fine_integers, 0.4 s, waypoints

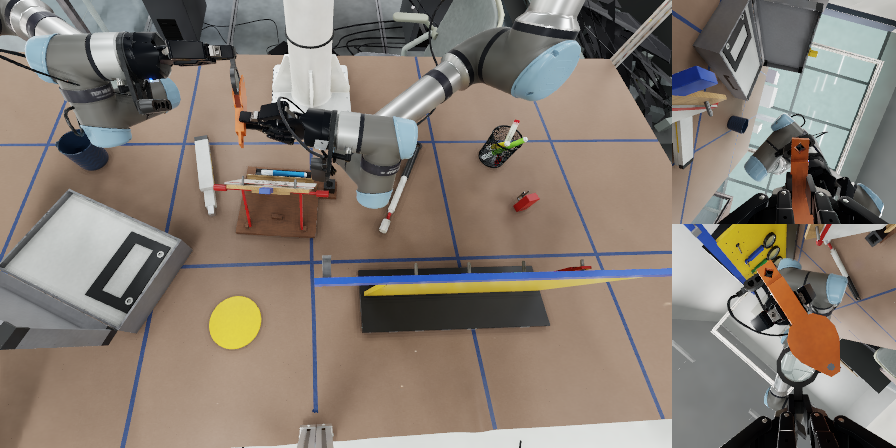R 320 -147 405, -4 100 2, -73 -1 -69, 14. L 408 -122 326, -16 -99 1, 26 -3 97, 20. Camera 849 3 804, -41 7 -91, 6 100 5
32009,-14709,40511,-14715,5978,6723,1407,40751,-12171,32620,15680,827,-3296,1997

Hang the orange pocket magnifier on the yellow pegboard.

28634,-14822,39086,-15513,1372,2034,3,40720,-12214,32601,15677,838,-3289,13
